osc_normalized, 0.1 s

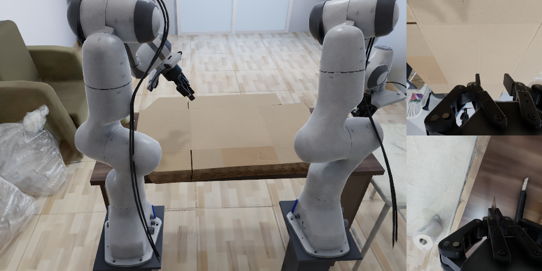R 412 -627 104, -1 -5 -100, -34 94 -4, 7. L 514 97 212, 1 -57 -82, 100 1 0, 45. Camera -691 105 895, 80 -4 -60, -5 -100 0

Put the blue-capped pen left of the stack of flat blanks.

[0.028, 0.134, 0.044, 0.003, 0.002, 0.091, 1.00, 0.000, 0.000, 0.000, 0.000, 0.000, 0.000, -0.03]
